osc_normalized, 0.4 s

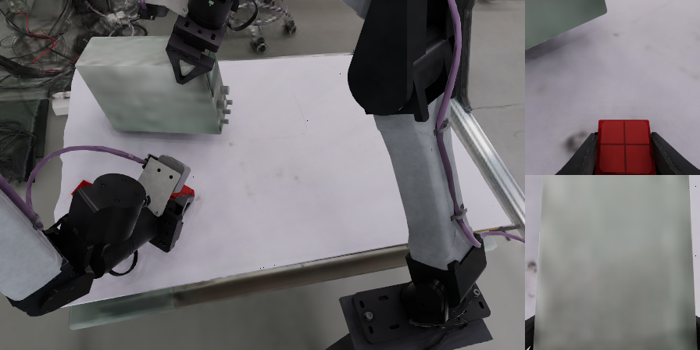R 415 -25 170, 11 31 -94, 94 -34 0, 81. L 240 16 40, 65 -59 -48, -67 -74 1, 30. Camera -80 8 569, 53 -21 -82, -21 -97 11

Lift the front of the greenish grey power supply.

[-0.003, -0.006, -0.002, -0.003, 0.000, -0.001, -0.39, 0.000, 0.000, 0.000, 0.000, 0.000, 0.000, 0.69]
